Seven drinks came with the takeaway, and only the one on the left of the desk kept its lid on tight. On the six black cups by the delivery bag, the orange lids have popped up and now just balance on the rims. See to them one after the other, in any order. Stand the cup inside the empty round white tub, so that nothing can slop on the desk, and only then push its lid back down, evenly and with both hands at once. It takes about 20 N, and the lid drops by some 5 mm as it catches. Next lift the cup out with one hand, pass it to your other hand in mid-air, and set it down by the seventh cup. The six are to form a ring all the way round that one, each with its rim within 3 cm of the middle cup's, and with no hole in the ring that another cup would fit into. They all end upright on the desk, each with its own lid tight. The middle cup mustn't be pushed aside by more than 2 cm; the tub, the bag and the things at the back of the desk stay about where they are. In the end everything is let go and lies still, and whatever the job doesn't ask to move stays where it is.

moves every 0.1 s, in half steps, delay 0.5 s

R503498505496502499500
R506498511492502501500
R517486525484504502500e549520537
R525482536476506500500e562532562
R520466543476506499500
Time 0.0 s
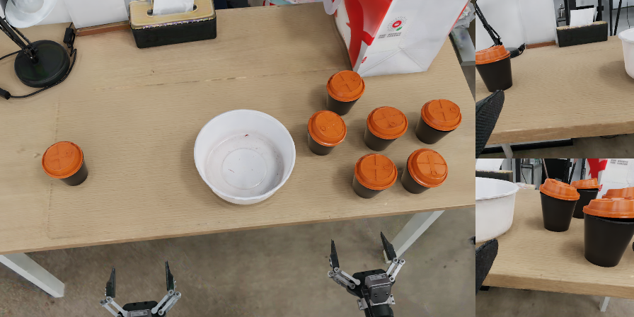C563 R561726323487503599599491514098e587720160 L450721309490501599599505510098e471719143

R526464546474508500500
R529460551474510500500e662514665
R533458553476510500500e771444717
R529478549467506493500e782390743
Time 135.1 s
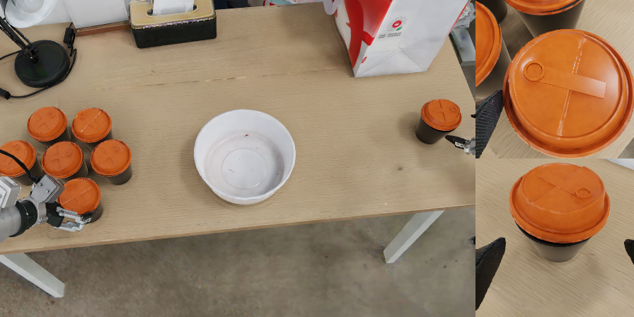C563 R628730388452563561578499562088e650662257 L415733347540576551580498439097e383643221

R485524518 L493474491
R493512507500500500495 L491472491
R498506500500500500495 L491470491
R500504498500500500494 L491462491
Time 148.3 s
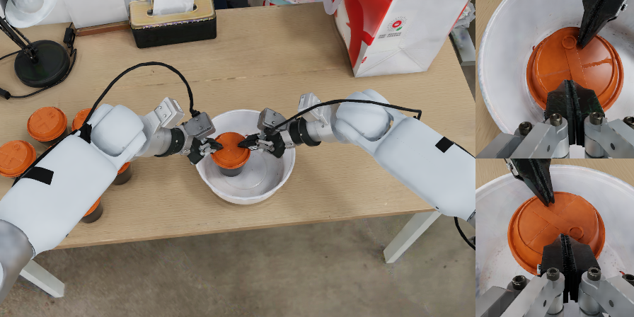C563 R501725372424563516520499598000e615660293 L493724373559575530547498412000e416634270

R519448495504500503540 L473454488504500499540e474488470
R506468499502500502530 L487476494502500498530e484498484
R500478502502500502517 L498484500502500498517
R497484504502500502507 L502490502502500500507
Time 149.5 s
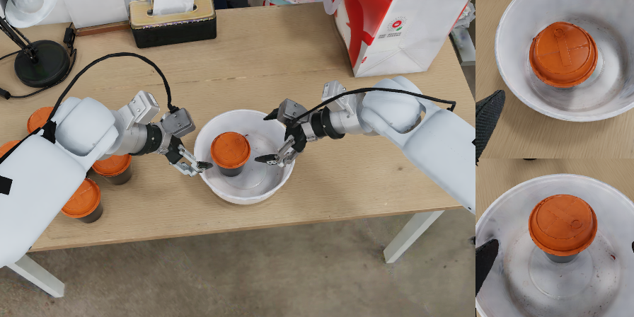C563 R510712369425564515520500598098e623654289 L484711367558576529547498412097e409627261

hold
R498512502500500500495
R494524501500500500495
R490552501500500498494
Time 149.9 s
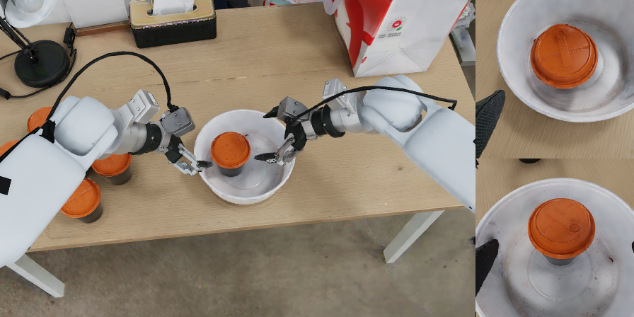C563 R510710369424563516520499598098e623654289 L484710367558576529547498412097e409627261

R486570500500500498494
R486582498498500498494
R486582500496500497495
R484578500
R482576501
R471570502 Le508490503
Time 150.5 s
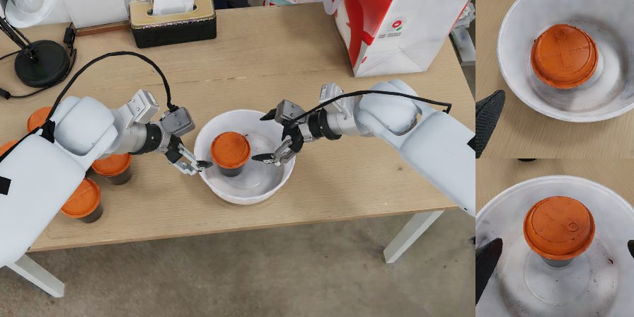C563 R508717370424563517520498598091e621657290 L484710367558576529547498412097e409627261

R463562505 Le508488503
R459550504
R463544505
R471536502e475528508
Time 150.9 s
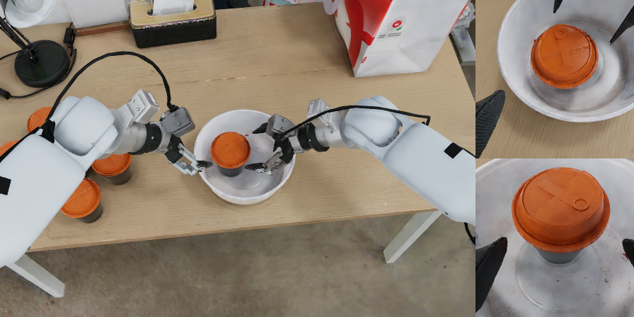C563 R505730371424563516520499598086e617662292 L484710367558576529547498412097e409627261

R478530501e481524505
R488516500500502502495
R496508499500502500495
R503504496500500500494
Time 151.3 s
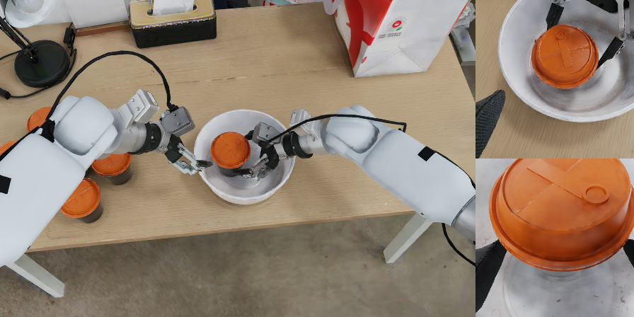C563 R497739372424563516520499598086e611667295 L484710367558576529547498412097e410626261

R502504498500500500494
R504504499500500500494
R504504499498500500494
R502496498498500500494 L500496500500502500500
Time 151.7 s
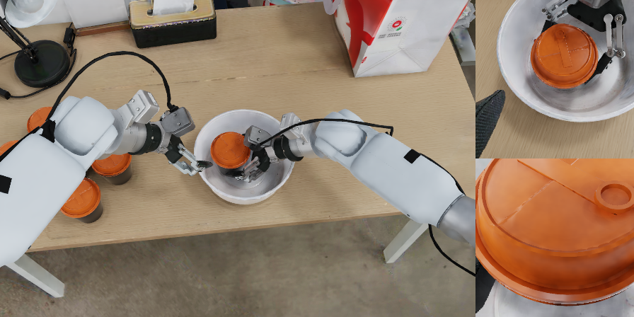C563 R495743373425564516520499598084e608670296 L484710367558576529547498412097e410625261

R502486500500500498494 L500492498500506500500
R500460500500494500494 L499480494500510500500
R500438500500488500494 L499470490500514500500
R502420502502482500494 L497458490500520500500
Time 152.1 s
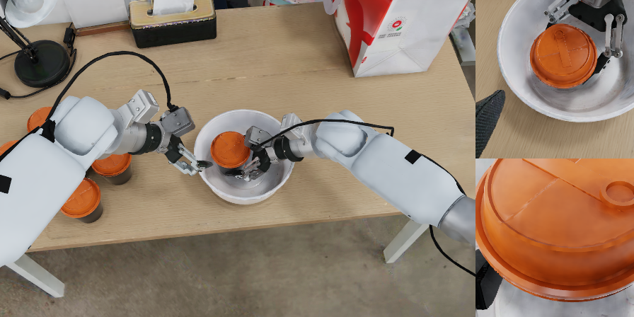C563 R495743373424563516520499598076e608670295 L484710367558576529547498412097e410625261

R498410498502476500494 L498454488500524500500
R500420484502474498494 L496450489502522502500
R503430468502474498495 L498450488502522502500
R504448458502478500507e506486499 L499456490500520500500
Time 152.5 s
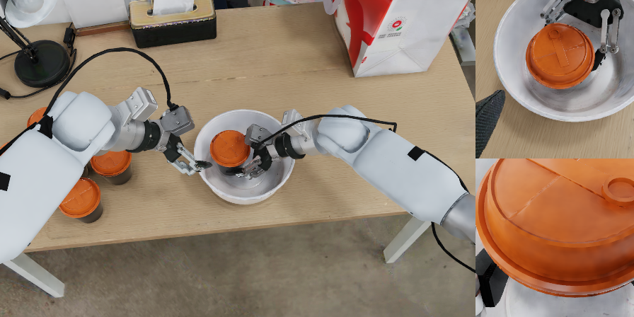C563 R496736372424564512515500599070e608667296 L485707365560576524540498408097e411624261

R504460456502482500500e513494496 L497464492500518500500
R503474466500488500500 L499478496500510500500
R501486482500494500500 L500488500500504500500
R499490490500496500500 L501492496
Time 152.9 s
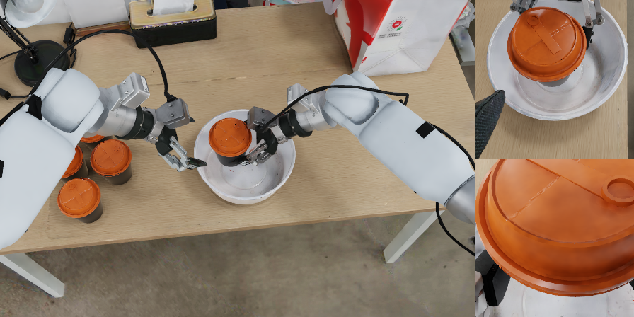C563 R496721368423563499499500600068e606660298 L485698361563576515525498403097e413622262

R501494494 L500496498500502500500
hold
hold
hold
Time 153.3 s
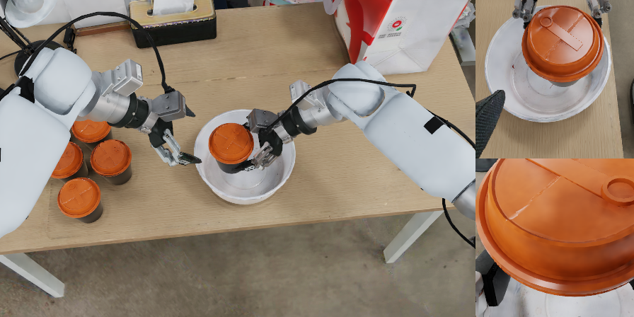C563 R496714361423564491487499599068e607657297 L485692360565576508515498401097e416620264

hold
R500502498500500500490 L508510501
L516520502
L530538502
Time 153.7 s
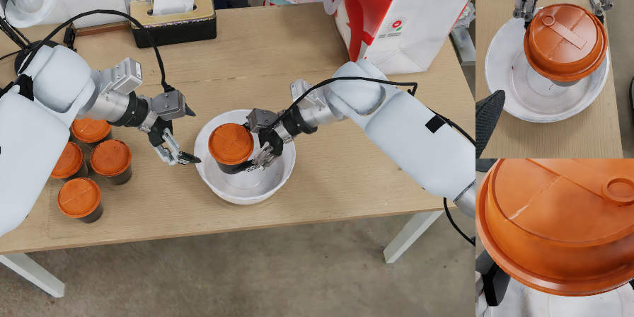C563 R497713360424564489486499599068e607657297 L485691359565576508514498401097e416620264

L542550502
L546546501
L544536502
L542522504
L540514502
L536508501
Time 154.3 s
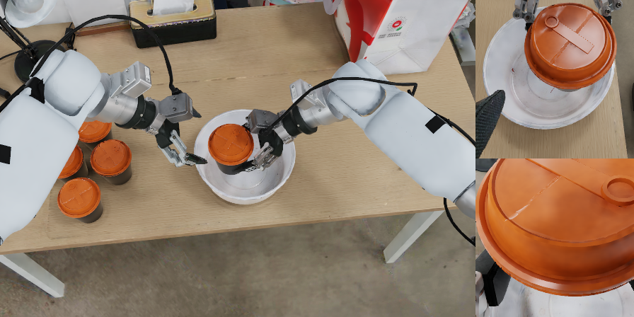C563 R496713359424564489486499599068e607657297 L490697361564576508515498401097e418622266

L530506502e506512511
L516504500500502500460e501512506
L506502499500502500460
L500502500500500500460
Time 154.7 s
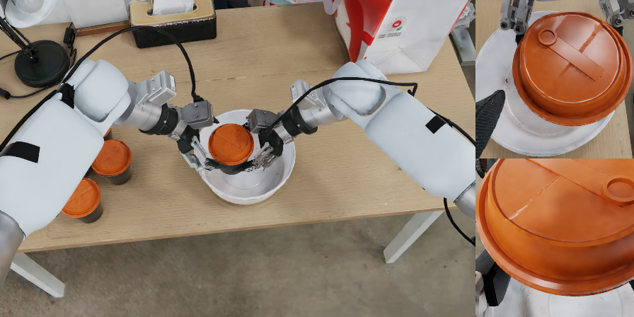C563 R497713359424564489486499599068e608657297 L497702362564576508514498401097e420624269

L500502502500500500460
L500502502500500500460
L500502502500500500460
R500500500500498500531
